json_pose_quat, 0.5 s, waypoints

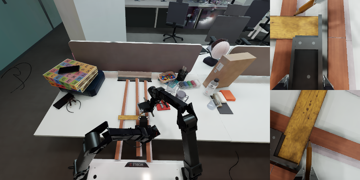R 384 -59 44, -13 46 -88, 93 37 6, 6. L 274 -45 23, 68 2 -73, 2 -100 -1, 38. Camera -59 14 813, 66 0 -76, 2 -100 2
{"right": {"position": [0.384, -0.059, 0.044], "rotation": [0.188, -0.538, -0.806, -0.162], "gripper": 0.006}, "left": {"position": [0.274, -0.045, 0.023], "rotation": [0.009, -0.931, -0.005, -0.365], "gripper": 0.038}}

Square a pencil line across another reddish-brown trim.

{"right": {"position": [0.387, -0.071, 0.069], "rotation": [0.180, -0.538, -0.809, -0.154], "gripper": 0.000}, "left": {"position": [0.273, -0.046, 0.042], "rotation": [0.010, -0.932, -0.004, -0.361], "gripper": 0.018}}
